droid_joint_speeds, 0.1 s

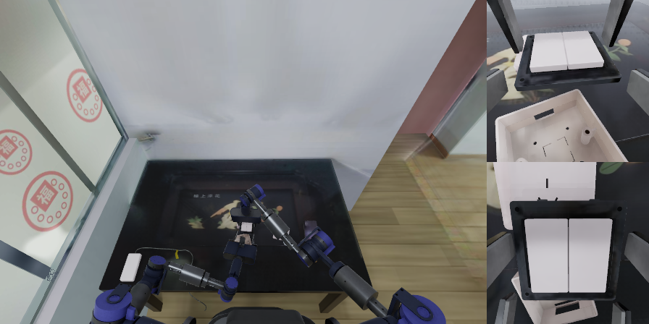R joints 163 -106 -108 -31 9 97 44, 562 42 86, 13 -1 -99, -9 -100 0, 83. L joints 45 77 7 -95 25 89 -103, 500 51 78, 91 -19 -37, -20 -98 0, 90. Camera -83 25 1316, 67 3 -74, 1 -100 -3

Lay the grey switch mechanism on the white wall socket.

[0.00, 0.00, 0.00, 0.00, 0.00, 0.00, 0.00, 0.25, 0.00, 0.04, 0.00, 0.03, -0.01, 0.01, 0.00, 0.00]
